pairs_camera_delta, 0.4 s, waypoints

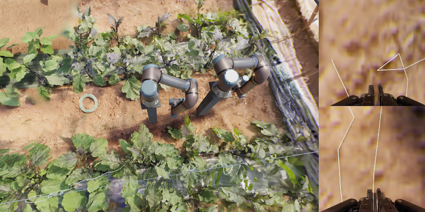R 260 18 2084, -2 23 97, 11 97 -23, 9. L 933 -205 2084, -1 30 95, 15 94 -30, 9. Camera 2102, 0 -30 -95

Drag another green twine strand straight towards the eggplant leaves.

R: position x=+4 y=+1 z=+8 rotation rx=+0.4 ry=-0.4 rz=+0.3 grip=-1 | L: position x=+0 y=+0 z=+0 rotation rx=+0.1 ry=+0.1 rz=+0.0 grip=+1
